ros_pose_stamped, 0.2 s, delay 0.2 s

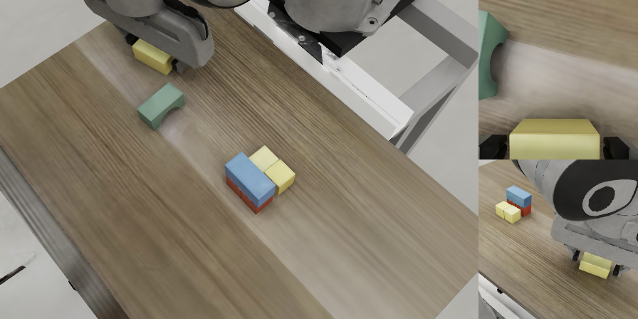R 271 -96 24, 1 0 -100, 25 -97 0, 77. Camera 470 323 558, -29 -34 -90, -75 66 -1
pose: {position: {x: 0.2709, y: -0.0959, z: 0.0240}, orientation: {x: -0.992, y: -0.128, z: -0.004, w: 0.000}}
gripper: {position: 0.0765}

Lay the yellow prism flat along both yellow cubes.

pose: {position: {x: 0.2730, y: -0.0957, z: 0.0180}, orientation: {x: -0.992, y: -0.130, z: -0.003, w: 0.002}}
gripper: {position: 0.0777}
